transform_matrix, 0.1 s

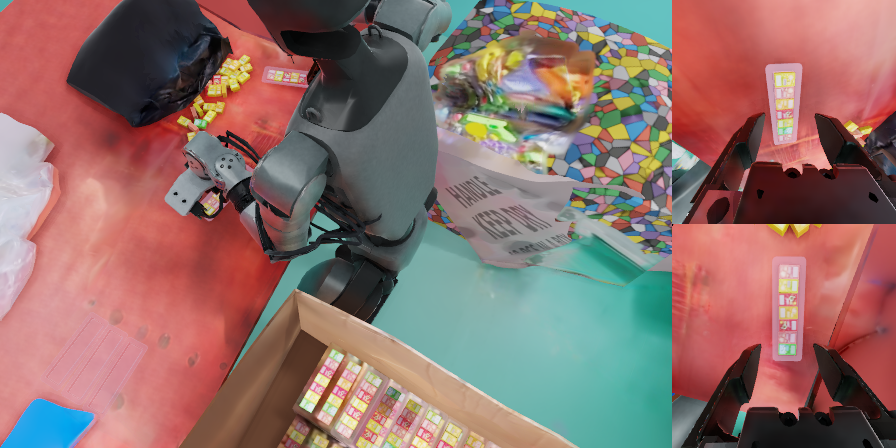R 232 -244 44, 31 16 -94, 39 -92 -3, 58. L 235 89 47, 17 -7 -98, 98 -12 17, 56. Camera -244 418 1047, 23 -35 -91, -84 -54 0
right matrix: 0.867 0.392 0.308 0.232 0.359 -0.919 0.161 -0.244 0.347 -0.029 -0.937 0.044; gripper: 0.058
left matrix: 0.130 0.977 0.168 0.235 0.990 -0.120 -0.068 0.089 -0.046 0.175 -0.984 0.047; gripper: 0.056

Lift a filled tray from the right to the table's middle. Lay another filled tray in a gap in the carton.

right matrix: 0.867 0.393 0.305 0.232 0.361 -0.919 0.159 -0.244 0.343 -0.028 -0.939 0.043; gripper: 0.057
